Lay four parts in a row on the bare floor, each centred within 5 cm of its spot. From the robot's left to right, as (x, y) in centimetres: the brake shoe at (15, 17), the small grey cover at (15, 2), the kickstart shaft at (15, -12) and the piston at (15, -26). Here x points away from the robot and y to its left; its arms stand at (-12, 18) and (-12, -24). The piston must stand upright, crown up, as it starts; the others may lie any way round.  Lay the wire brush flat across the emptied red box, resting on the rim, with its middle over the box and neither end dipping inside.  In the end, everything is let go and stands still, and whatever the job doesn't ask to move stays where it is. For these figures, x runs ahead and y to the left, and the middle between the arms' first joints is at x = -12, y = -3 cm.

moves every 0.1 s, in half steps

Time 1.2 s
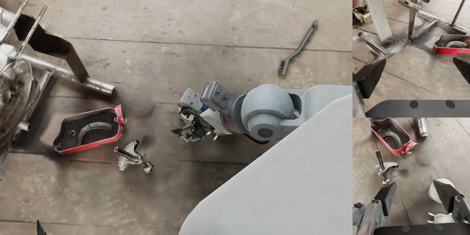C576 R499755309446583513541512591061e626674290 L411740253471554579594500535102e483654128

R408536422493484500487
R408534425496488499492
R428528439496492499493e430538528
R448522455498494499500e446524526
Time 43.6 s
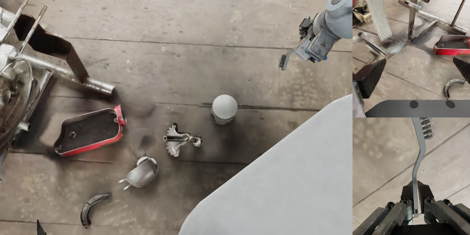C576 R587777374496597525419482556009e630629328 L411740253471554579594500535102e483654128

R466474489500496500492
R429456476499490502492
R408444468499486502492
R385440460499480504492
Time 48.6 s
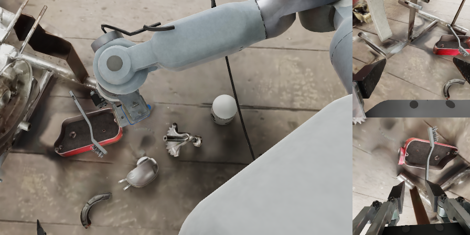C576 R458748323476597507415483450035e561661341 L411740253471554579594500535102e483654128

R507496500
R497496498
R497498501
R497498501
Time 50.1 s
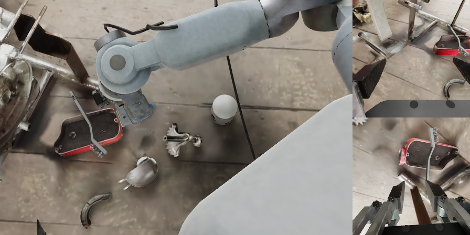C576 R459747323476597507415483451035e562660342 L411740253471554579594500535102e483654128

done
